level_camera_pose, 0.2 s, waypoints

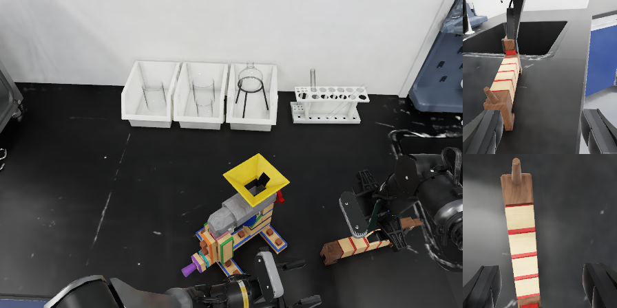R 282 625 346, -6 99 16, -27 -17 95, 56. L 148 664 234, 95 16 26, 24 9 -97, 55. Camera 766, 0 76 65, 100 0 0
R571656337494599516473483595056 L537666308595516526524509403055

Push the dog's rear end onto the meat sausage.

R572655337495598519474480595056 L537666308595516526524509403056
